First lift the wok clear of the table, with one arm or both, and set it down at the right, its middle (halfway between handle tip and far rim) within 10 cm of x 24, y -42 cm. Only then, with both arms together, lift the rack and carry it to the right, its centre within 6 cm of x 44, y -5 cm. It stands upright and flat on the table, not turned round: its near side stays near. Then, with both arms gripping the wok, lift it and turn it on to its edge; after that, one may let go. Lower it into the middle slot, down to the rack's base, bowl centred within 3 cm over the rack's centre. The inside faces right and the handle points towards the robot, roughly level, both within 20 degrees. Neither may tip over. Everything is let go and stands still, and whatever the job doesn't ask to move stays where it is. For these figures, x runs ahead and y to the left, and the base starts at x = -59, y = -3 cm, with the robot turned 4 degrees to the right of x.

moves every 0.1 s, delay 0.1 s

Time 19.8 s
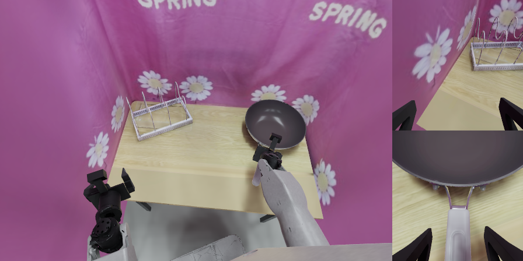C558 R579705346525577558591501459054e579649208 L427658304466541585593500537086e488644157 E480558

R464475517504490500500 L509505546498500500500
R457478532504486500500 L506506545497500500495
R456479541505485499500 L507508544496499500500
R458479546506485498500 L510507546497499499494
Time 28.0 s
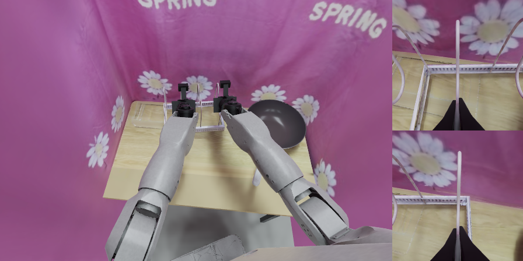C558 R527680405488560579599503512003e579645264 L481681400486561578599507512003e469632251 E480558

R525524487499505500498 L526525496499505499497
R514521492500503500498 L516523498499503500497e503495506
R504515498 L506517500e499494507
R500512500 L500512501
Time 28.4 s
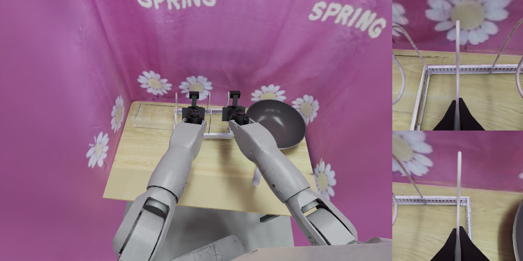C558 R540691400496561579600503503003e583647257 L494692399494562578600507502003e473632253 E480558

R499507500 L499508500
R501507499 L501508497
R501506498499500499528 L502507496498500499527
R501506497499500499528 L501506496498500499527
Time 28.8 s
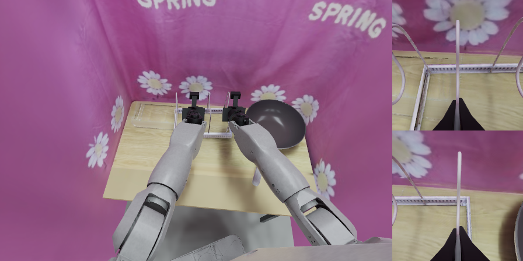C558 R540692401495559580600504503007e583647257 L494693400494561579600507502007e472630255 E480558

R500505497499499499520 L501507495498500499520
R500505497 L501515490496500499500
R501506497e496500498 L500522486494500499500
R501506496e495500498 L499520487495499500500
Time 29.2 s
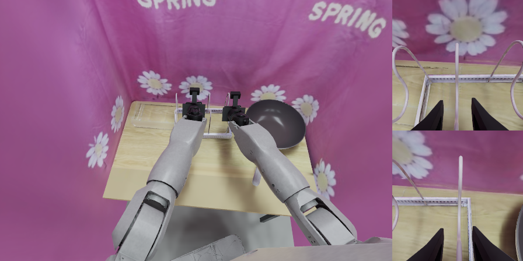C558 R539692401495559581600504504030e582647257 L494688403494558581600507502029e472630256 E480558

R500505496 L499513492497499500500
R499503498 L500504497
hold
L501498500
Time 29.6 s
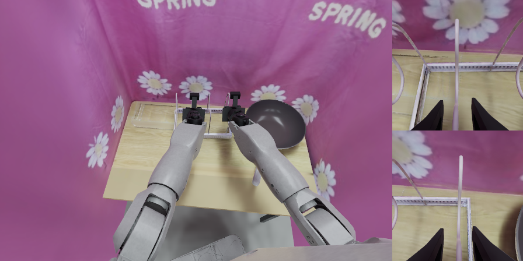C558 R540692401495559581600503504030e582647257 L494694399494561579600507502029e473630254 E480558

hold
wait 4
R500497499 L500497497
R500496497 L500494495
R501493493 L501485488
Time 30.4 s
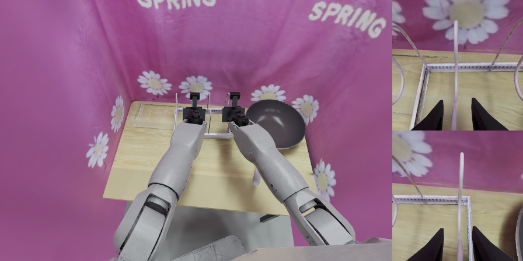C558 R539693401495559580600503504030e582647256 L495692399494561579600506503029e473631253 E480558

R501490489 L499482480
R503485484499501500500 L501481471498501494508
R504481480499502500500 L505482466496501489508e480517467
R507480476497505502511 L514488461494502480510e485517466
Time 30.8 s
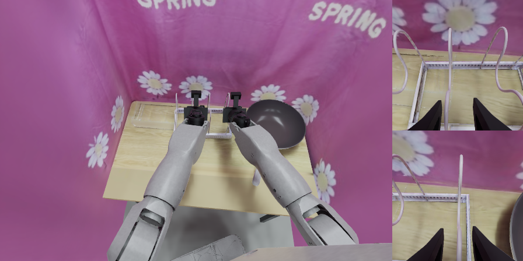C558 R540687396496560580600502504030e582648252 L498683392499563578600500502034e469636245 E480558

R509482471495508503511 L520494460492503474506
R513487467492512504515 L526502457490504468509
R514492463490514505510 L531506456489504466507
R516500461489515505512 L531509455489504467509
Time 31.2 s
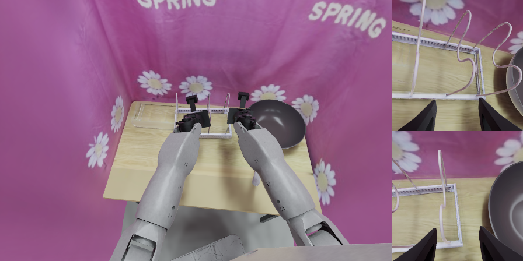C558 R547681385505566575599504489046e578650242 L507679377529565570592460500045e467642233 E480558

R518506460489515505508 L532510454489504467506e503510468
R519512460490512504508 L535513453490503470505e500509468
R520516461491510503504 L534514453492503474500
R520520462493506501500 L531522451493503479500
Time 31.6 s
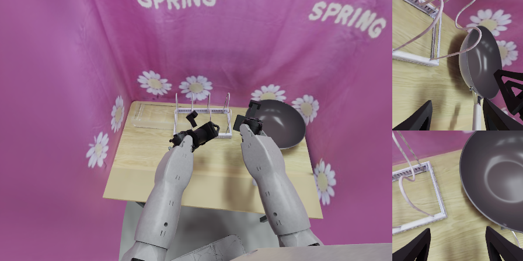C558 R554682372515576564595506470057e568651232 L519681363558555560567426504053e469646222 E480558

R523521464495505500500e510499471 L535526448493503480500
R524523464495503500500 L535528448493502481500e499505467
R528523464495503499500 L535527449493502482500e496504470
R527521466496503499500 L532530449493502484500
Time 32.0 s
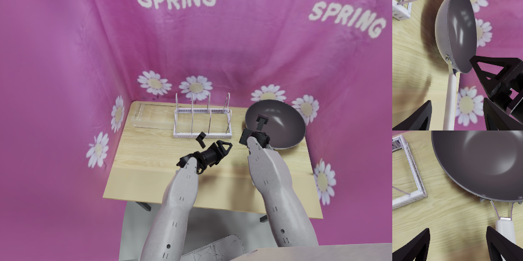C558 R562691358518581556593505464059e569651221 L534688344575538554541409508053e473650209 E480558

R523520468496503499500 L529528452493501483500
R518517473497503499500 L530525454494502484500
R516513479497503500500 L529523458494502486500e499500484
R510507486 L519515472496501491500e494499492
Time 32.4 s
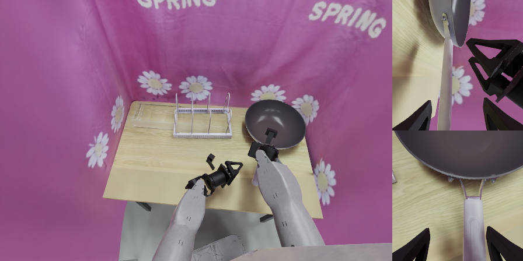C558 R572699346522584550591500460059e573649211 L547698326584523549519403514053e475651199 E480558

R506504491e510498493 L508510483498501496500
R502500497e509498497 L496503497
R502498500 L496501500
R502497501
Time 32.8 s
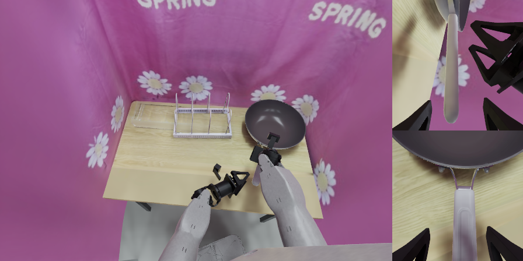C558 R574702342522585548591500458059e575649208 L554702317587517546509402519053e474651196 E480558

hold
hold
hold
hold
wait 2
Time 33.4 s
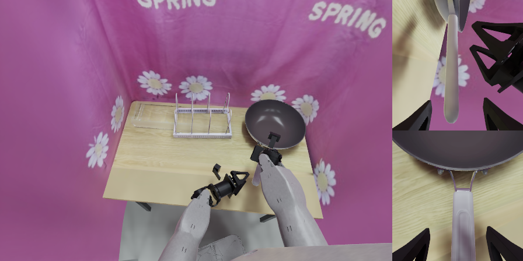C558 R575701342522585549591500458059e575649208 L554702317587517546509402518053e474651196 E480558

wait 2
R502503502 L503499501
R503506503 L506500501
R505514508 L515500501500499499496
R506521511 L523502500
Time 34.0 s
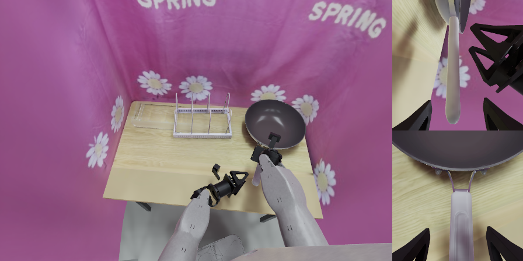C558 R576703342522585548591500458059e576649209 L553703317587517547509402518053e474651197 E480558

R508524515500499499493 L532501499500500499491e509498510
R506512511500499499493e508501512 L523498499500501499494e498498511
R506513511 L518498502
R502507508e503500508 L506498507e497498509
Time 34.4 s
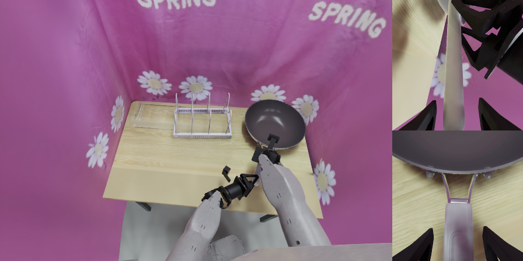C558 R579712346522585548591500458052e579650214 L564704316587516546508402519043e477651199 E480558

R501510507 L509500504
R500504505e501499505 L508500499e495498506
R501508506 L510500500
R501506506500500500495 L509499500500500500494
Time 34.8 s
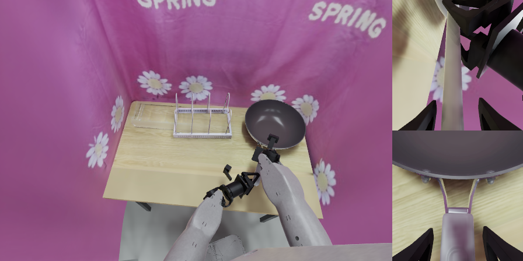C558 R580715348522585548591500458052e580650216 L567704317587516547508402518043e476650202 E480558

R501504505500500500495 L507499501500500500494
R499501503500499500460 L504499501500500500460
R499500502500499500460 L504498501500500500462
R499499502500500500469 L503497501500500500478
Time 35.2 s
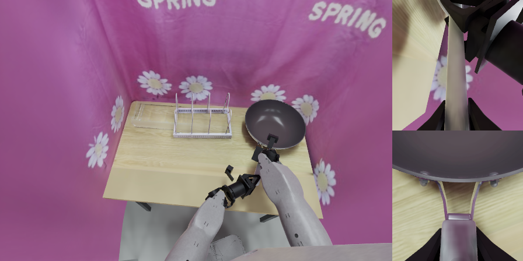C558 R580717349522585548591500458032e581650218 L568705317587517547509402519022e476650203 E480558

R499499502500500500471 L503497501500500500480
R499499502500499500471 L503497501500500500480
R499499502501499500471 L502497500500500500480
R499493502 L502492500
R499488501 L502487500
R499478500 L501475501
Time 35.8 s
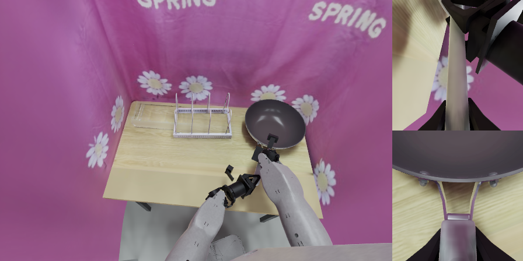C558 R580717350522585548591500458030e581650218 L568705317586518547510402519021e476650203 E480558

R499480500e497499497 L501479500e489499498
R500472503 L500473501502500498490
R500470506503501499490 L497473505503500499490
R500469508503501499490 L500472506503500498490
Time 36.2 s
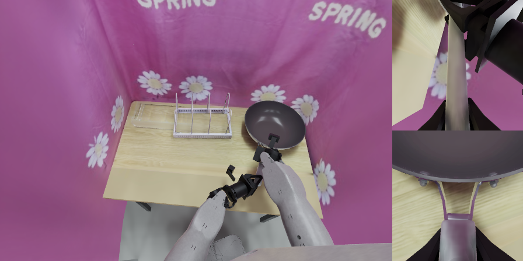C558 R580714347521587546592499460030e581650216 L568701315587520546511403522021e473651201 E480558

R500474510504501499490 L501479507503498497490
R500479510505501499490 L501484507503498498490
R500482509505501499490 L500488507502499498490
R500483509505501499490 L501488507502499498490
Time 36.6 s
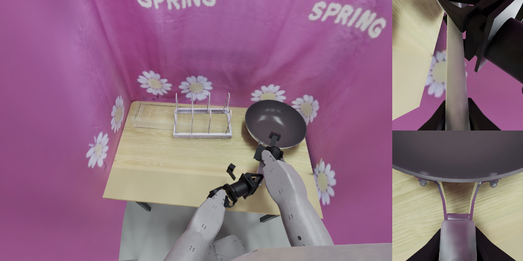C558 R580711347520587545592499460030e579650216 L568697315587520546511403521021e472651199 E480558

R500482510505501499490 L501488507503499498490
R500482510505501499490 L500488507503499498490
R500485509504501499490 L500489507
R499489507503501499490 L500492505
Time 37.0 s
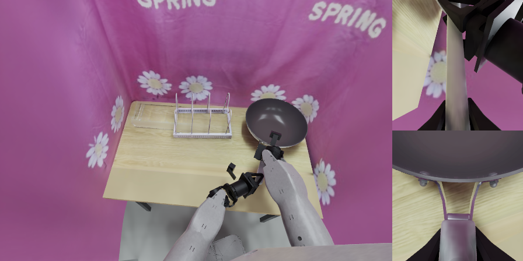C558 R580709347521587546591499460030e579650216 L568696315587518546510402520021e472651199 E480558

R499494504 L500496503
R500496503 L501497501
R501497502 L502498500
R500497501 L502498500
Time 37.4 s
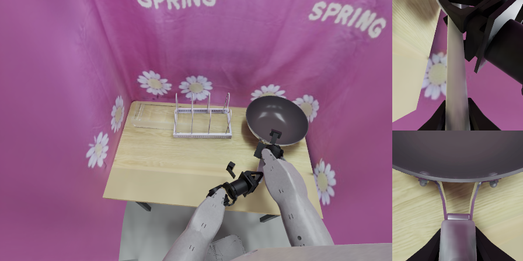C558 R580707349521585547591500459030e579650216 L568695317587517547509402519021e472651200 E480558

R500498501 L502498500
L501498500
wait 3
R499494500501500502490 L502495499501500502490
R500494500e502499498 L502495499e494499500
R500492499501499503490 L501492498502499502490
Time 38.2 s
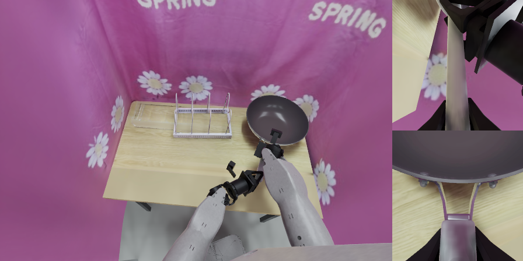C558 R580707349522585548591500459030e579650216 L568694317586518547510402519021e472651200 E480558

R498496497500498503490e504498496 L499496497e489498501
R497486496502497507490 L501487495503498506490
R498488496501497506490e509497492 L501489496503499505490e488498498
R497479497504496508490 L503481496505498506490
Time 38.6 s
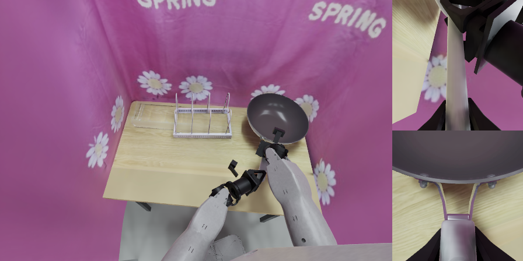C558 R580702350518584551591506459030e581650214 L569690317584521549515402516021e469651199 E480558

R497487498502497506490e511497493 L501488497504499505490e488498500
R495477497504496510490 L502479495506497509490
R496484497503497508490e513496492 L501486497504498507490e487498500
R496473497506495511490e521494488 L504477495507497509490
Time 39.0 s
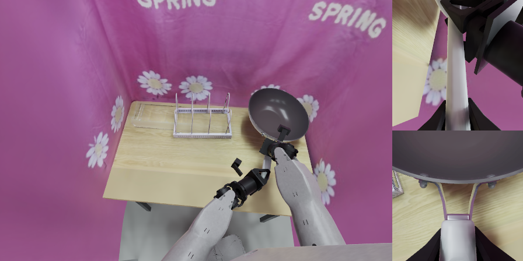C558 R580695350509582556591516462030e585649211 L571684316580526553523403512021e466650199 E480558

R496482498503496508490e517496493 L501485497505499507490e488497503
R493474498506495511490 L501478497507498509490
R493482500504496509490e513496494 L498486499506499507490e487497506
R491473499506494512490e521494492 L499479498508497510490
